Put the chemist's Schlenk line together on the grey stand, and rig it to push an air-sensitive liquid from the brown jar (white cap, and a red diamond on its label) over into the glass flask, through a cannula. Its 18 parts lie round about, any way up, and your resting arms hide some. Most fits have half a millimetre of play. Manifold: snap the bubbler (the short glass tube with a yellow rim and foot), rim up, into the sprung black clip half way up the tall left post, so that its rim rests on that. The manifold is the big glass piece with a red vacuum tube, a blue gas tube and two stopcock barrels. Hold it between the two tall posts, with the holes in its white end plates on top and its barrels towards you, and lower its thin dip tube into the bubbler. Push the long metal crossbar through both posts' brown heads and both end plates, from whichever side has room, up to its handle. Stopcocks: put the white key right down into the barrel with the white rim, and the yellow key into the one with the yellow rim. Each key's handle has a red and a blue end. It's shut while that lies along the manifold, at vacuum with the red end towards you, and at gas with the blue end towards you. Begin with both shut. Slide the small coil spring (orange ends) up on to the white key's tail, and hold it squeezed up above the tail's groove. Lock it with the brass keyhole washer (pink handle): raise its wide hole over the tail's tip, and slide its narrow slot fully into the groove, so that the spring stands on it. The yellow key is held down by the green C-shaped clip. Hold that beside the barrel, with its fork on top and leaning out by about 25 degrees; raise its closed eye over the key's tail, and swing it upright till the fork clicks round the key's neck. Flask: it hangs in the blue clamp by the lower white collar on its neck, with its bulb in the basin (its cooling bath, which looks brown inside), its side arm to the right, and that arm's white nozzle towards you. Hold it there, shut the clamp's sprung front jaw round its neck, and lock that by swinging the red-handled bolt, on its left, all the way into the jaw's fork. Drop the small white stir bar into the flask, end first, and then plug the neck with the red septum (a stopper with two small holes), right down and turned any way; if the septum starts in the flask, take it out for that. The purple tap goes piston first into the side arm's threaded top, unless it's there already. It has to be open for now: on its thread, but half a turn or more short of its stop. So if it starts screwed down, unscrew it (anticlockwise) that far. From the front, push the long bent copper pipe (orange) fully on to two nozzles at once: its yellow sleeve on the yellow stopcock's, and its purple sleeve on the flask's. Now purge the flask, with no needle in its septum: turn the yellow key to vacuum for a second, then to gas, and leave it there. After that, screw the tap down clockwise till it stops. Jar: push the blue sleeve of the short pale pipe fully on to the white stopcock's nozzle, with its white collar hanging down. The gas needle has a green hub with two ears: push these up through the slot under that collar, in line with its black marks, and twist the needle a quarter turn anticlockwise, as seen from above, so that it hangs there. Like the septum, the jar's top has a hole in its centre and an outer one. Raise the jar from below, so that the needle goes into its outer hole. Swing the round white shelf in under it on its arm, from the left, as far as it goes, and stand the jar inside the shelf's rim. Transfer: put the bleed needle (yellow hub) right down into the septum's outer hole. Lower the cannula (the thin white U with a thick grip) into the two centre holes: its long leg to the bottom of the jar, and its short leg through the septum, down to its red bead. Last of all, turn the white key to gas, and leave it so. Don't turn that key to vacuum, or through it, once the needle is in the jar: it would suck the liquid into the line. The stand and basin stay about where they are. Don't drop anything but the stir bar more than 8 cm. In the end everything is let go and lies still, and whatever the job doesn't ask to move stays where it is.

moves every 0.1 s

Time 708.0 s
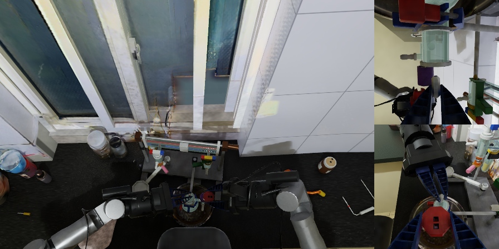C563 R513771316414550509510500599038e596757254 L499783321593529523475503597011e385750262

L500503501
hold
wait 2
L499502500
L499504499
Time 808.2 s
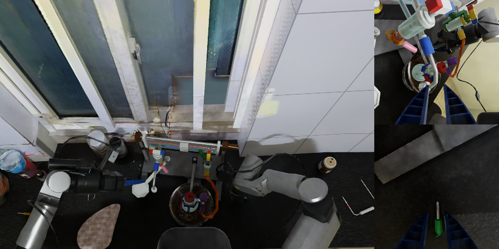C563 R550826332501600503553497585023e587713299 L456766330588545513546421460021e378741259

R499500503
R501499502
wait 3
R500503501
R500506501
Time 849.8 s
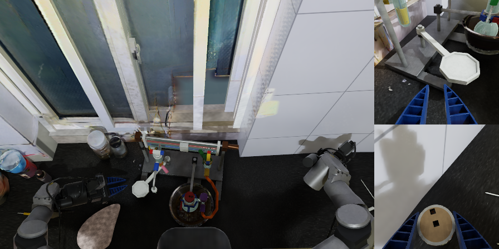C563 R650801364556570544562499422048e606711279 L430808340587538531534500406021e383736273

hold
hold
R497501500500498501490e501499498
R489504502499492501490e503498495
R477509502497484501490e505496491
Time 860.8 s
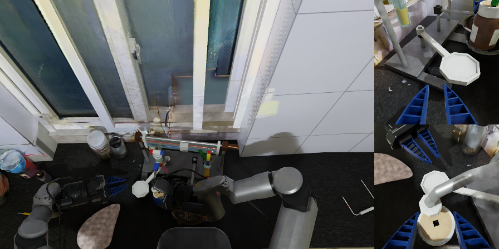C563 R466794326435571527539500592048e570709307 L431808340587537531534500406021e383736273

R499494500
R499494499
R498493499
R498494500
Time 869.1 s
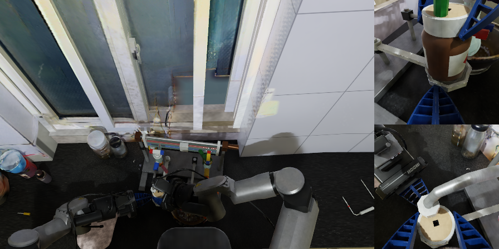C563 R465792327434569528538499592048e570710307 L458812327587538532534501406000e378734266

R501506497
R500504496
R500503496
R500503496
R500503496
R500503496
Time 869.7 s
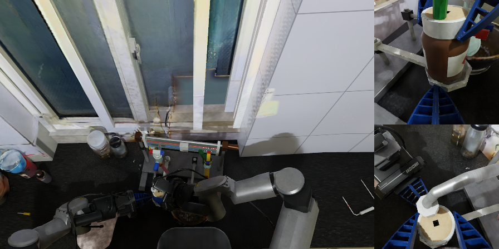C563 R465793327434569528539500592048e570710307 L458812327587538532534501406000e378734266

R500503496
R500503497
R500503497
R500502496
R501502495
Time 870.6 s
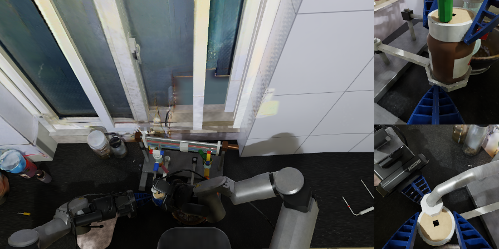C563 R466793325434571527539501592048e570710307 L458812327587538532534501406000e378734266

hold
hold
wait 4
R500500499499500500515
R500500499499500500515
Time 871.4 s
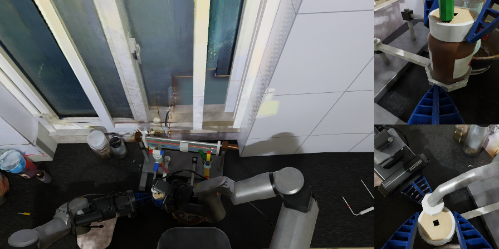C563 R466793325434571527539501592049e570710307 L458812327587538532534501406000e378734266

R500500500500500500512
R501500503
R501500502
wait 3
R509491499e509491497
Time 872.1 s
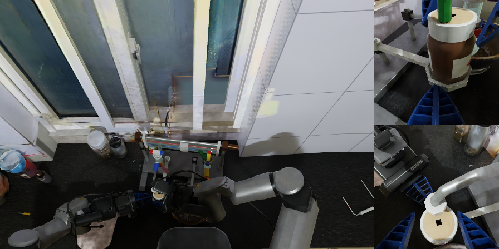C563 R466793324434571526539502592061e571709306 L458812327587538532534501406000e378734266

R524473493e524474489
R527467490e528470485
R514481495e515483491
R502494498
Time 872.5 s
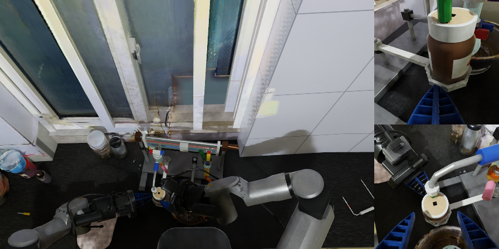C563 R474784323434571527539501592061e579701303 L458812327587538532534501406000e378734266

hold
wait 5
L494496501e498496499
L482489503e495488498
L476488506e494485498
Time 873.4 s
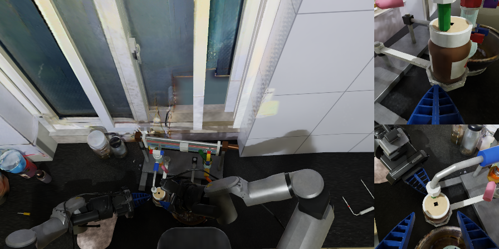C563 R473784322434571527539501592061e578701303 L455808326588537531533500406000e378732266

L482496506e496491499
L493501503
L496503502
L496503502
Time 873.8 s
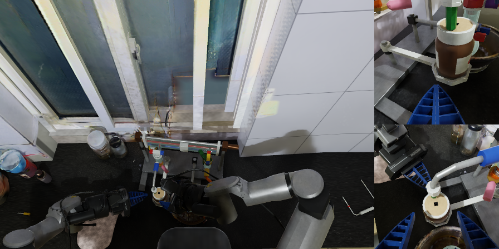C563 R474784322434571527539501592061e578701303 L453807327587537531533500406000e377730266

L496502502
L497502501
L497502501
L498501501
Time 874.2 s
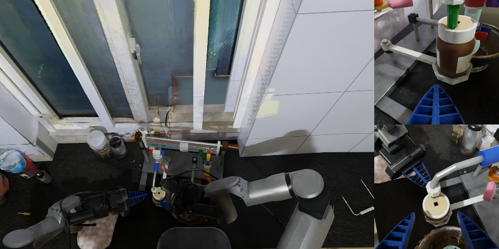C563 R474784322434571527539501592061e578701303 L453808327587538532534500406000e377730266

L498501501
hold
hold
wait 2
R499495501503498502500e505503497
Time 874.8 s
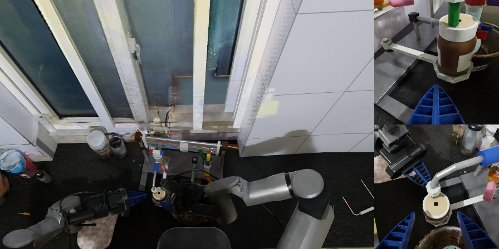C563 R474784322434571527539501592061e578701303 L452808327587538532534501406000e377730266

R495481502509492507500e516505491
R494464501515485512500e529507482
R499451500522481515500e538508473
R508446497528480514500e541506466
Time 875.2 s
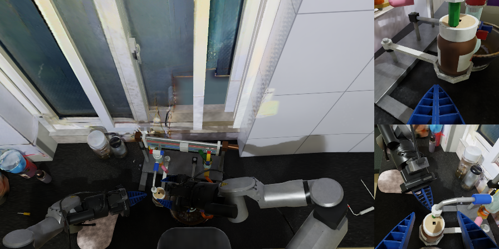C563 R472767322416549524515479597061e591703295 L452808327587538532534501406000e377730266

R516451490531480510500e539503463
R520460485530482507500e533500463
R519473484524486504500e524497469
R513486488514492501500e514497480
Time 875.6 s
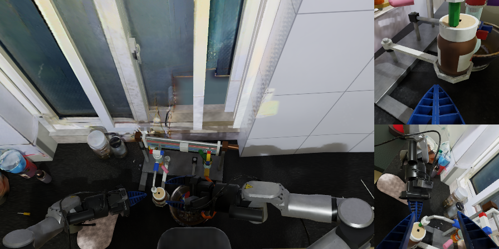C563 R478752316407532517496444582061e603703283 L452808327587538532534501406000e377730266

R506495495505498500500e505498492
hold
hold
hold
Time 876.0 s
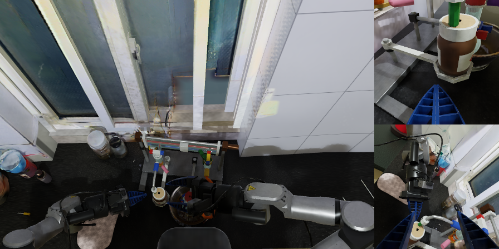C563 R479751315407531517495442581061e605702281 L452808327587538532534501406000e377730266

hold
R505502504e501497498
R519505511499502498500e505491491
R539510520497506496500e509482481
R558512526497508494500e513477470
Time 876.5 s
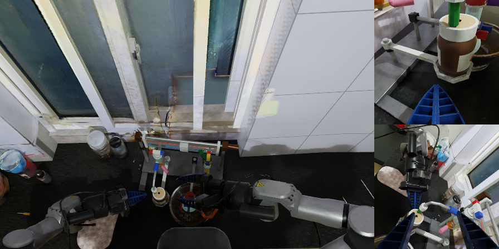C563 R490754320408535520497444583061e607698275 L452808327587538532534501406000e377730266

R575514526495510492500e513475461
R588513522492512492500e513475454
R595512513490514492500e510479449
R597511502489515493500e507483447
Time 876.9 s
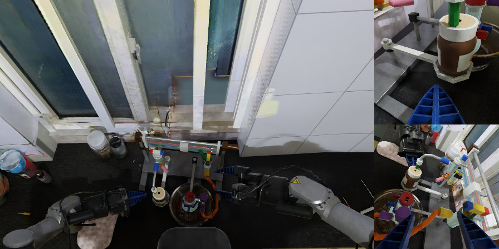C563 R525759327417548529505454589061e613689257 L452808327587538532534501406000e377730266

R590509492489515494500e504488449
R578510485489515496500e501493455
R558506484491512498500e500498465
R535503490494507499500e500500479
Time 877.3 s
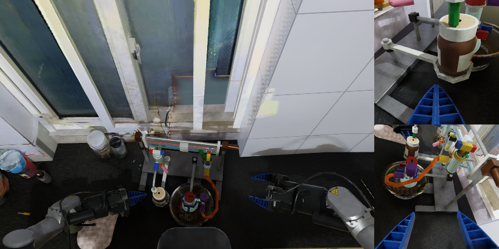C563 R553762322426557535518467593061e614686241 L452808327587538532534501406000e377730266

R513500497498503500500e500500493
R503499500
hold
hold
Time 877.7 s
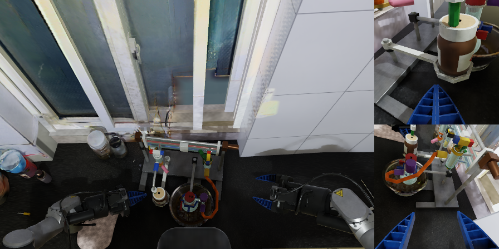C563 R555762322426558536520468593061e614686240 L452808327587538532534501406000e377730266

hold
R501501502e500500501
R506504508499504500500e500500504
R512509515497510500500e500500507
R519514521494514499500e500500510
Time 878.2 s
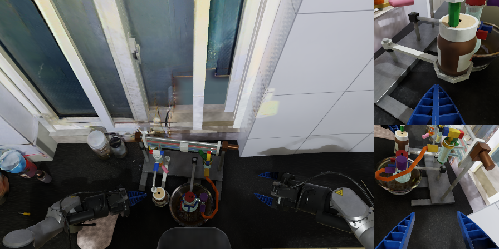C563 R558764325429558540527470591061e614686241 L452808327587538532534501406000e377730266

R525519526493518499500e501501513
R532522532493522500500e501502516
R538526532492525501500e501504518
R545530533492528500500e501506519
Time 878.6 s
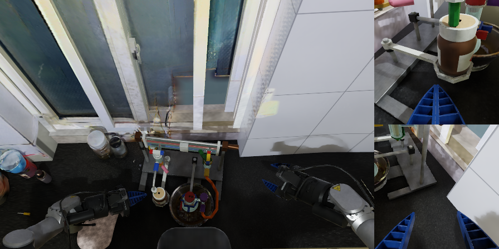C563 R570772339444563554555479581061e614687247 L452808327587538532534501406000e377730266

R550533532493531501500e501508520
R555535529494533501500e501511520
R560539522494535502500e501514520
R564539516496536502500e501517519
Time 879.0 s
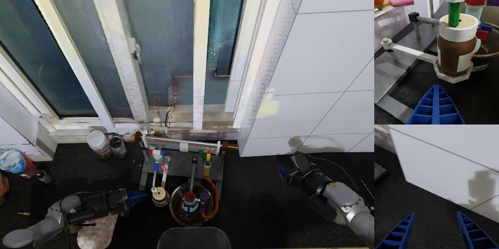C563 R597788354479568570591487540061e614692256 L452808327587538532534501406000e377730266

R567540509497537502500e501521517
R568541500498538502500e501523516
R568540490500538502500e500524514
R567537481502538501500e500526511
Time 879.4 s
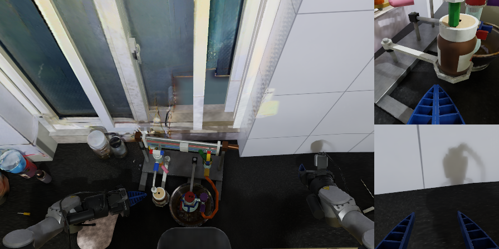C563 R622801355513569572599491491061e614700261 L452808327587538532534501406000e377730266

R565535472503537500500e500528507
R560532464504535499500e499528505
R556529457504534498500e499528502
R550525452505532497500e499527500
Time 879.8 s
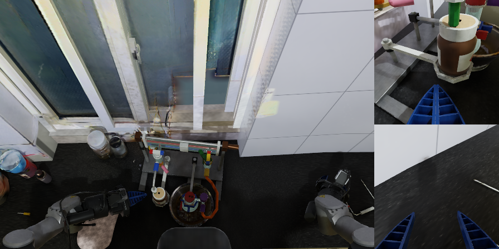C563 R652814340553563557577492436061e614712263 L452808327587538532534501406000e377730266

R543521449506529496500e498526498
R537517448505526495500e498524496
R530513451504523495500e498521495
R523510456504519495500e498518495
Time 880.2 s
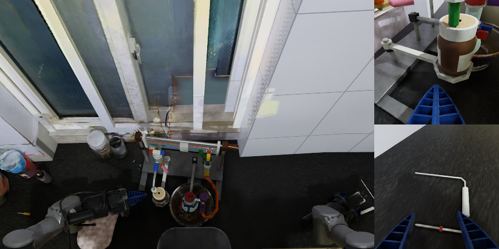C563 R667819322573555540551494414061e613720262 L452808327587538532534501406000e377730266

R518507463504515495500e498515496
R512505472503511497500e498510497
R506503484501506498500e499506498
R502502494e500503499
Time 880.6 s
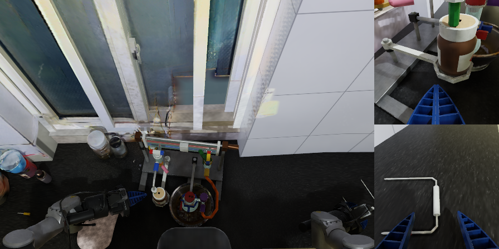C563 R673821311582550529536496407061e613724260 L452808327587538532534501406000e377730266

R499502499
hold
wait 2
L498502503499498501500e499500498
L490507512497492503500e498500495
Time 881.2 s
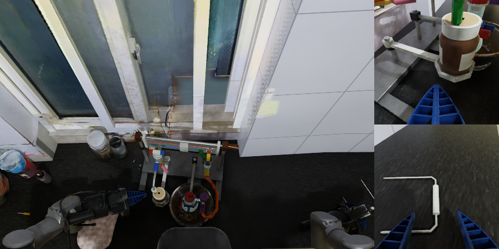C563 R673821311582550529536496407061e613725260 L452808328586539532535500406000e377730265

L478512523494485505500e497501492
L465516531491478506500e495501488
L452518535491473507500e494501485
L441518535490469507500e494501484
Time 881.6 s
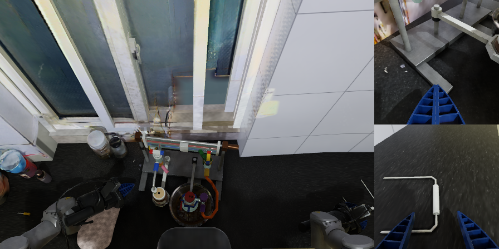C563 R673821311582550529536496407061e613725260 L437815340570550551562493422000e375731261

L432515532490466506500e494500483
L428510527492466505500e494499483
L428506520494468504500e495498484
L436502513496473504500e496498487
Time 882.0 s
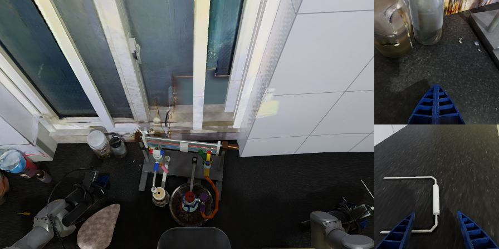C563 R673821311582550529536496407061e613725260 L407820350535562570592491462000e373731254

L450500507497479503500e497498490
L470499503498487501500e498498494
L488499500499495500500e499499498
L498499500
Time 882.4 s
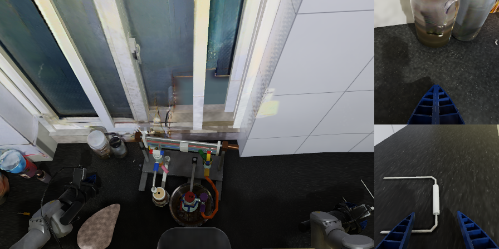C563 R673821311582550529535496407061e613725260 L393820351518566573598492482000e373730252

hold
hold
hold
L499500501e500502499
L496502504501497501500e501505499
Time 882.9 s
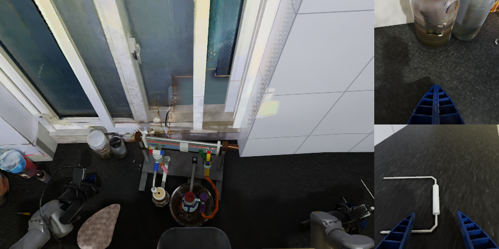C563 R673821311582550529535496407061e613725260 L392820352518566573598493483000e373730252

L491503508501493501500e503510499
L488506509501490502500e504513499
L482506511501487503500e505516499
L478505511501484503500e507519498
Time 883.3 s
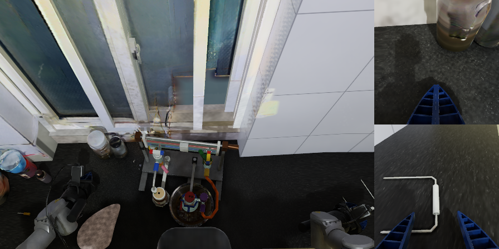C563 R673821311582550529535496407061e613725260 L385822355503565576600497499000e375736251

L473504510502480503500e508521498
L468503508503478503500e510523498
L464502503503476503500e512524497
L459500497503473502500e513525496
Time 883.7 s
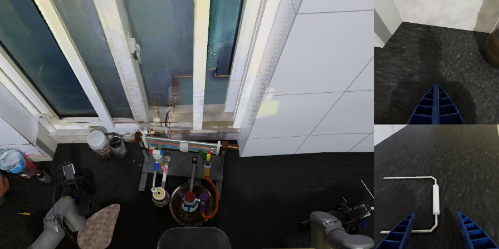C563 R673821311582550529535496407061e613725260 L373823357477562575596501528000e378744251

L457499489504471502500e514525495
L455499481504469502500e515524495
L457499472504468502500e517524494
L459498464504468502500e517523494
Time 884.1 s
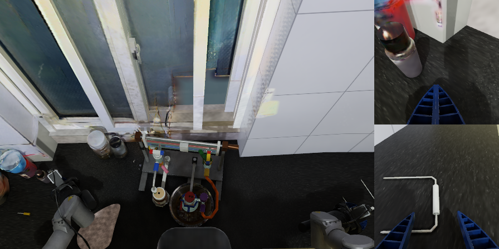C563 R673821311582550529535496407061e613725260 L352822347440556557570502571000e385755248

L463500457503469502500e517521493
L467500452503470502500e517519494
L474501450503472502500e516517494
L480501451502474502500e515514495
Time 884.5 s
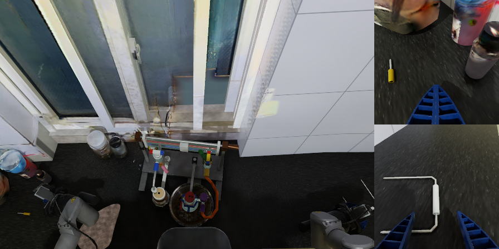C563 R673821311582550529535496407061e613725260 L341821329421552532538501592000e391762246

L486502455501478502500e513512496
L491501462501482502500e511510496
L494501470501486501500e508507497
L497501483501492500500e505504498
